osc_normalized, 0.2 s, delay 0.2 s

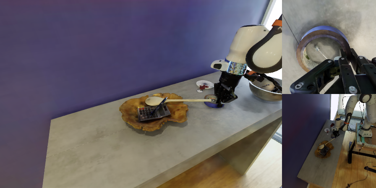R 430 160 24, 1 8 -100, -93 37 2, 13. Camera 146 739 442, 74 -39 -54, -49 -87 -4

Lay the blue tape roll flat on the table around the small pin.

[0.002, -0.001, -0.002, -0.004, 0.002, 0.000, 0.19]
